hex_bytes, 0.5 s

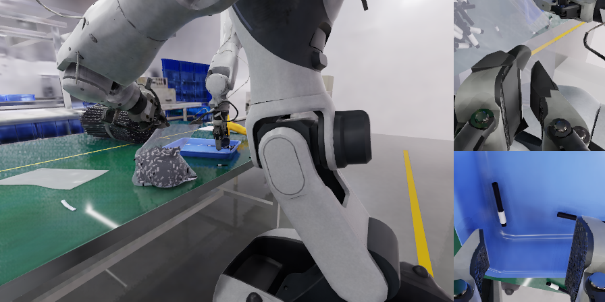R -24 228 905, 1 100 -1, 25 1 97, 53. L -185 91 655, 27 50 82, 17 -86 47, 0. Camera 273, 0 26 96, 100 0 0

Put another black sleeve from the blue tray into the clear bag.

8007CF8D58017FD7FF903800800800800800800FFF
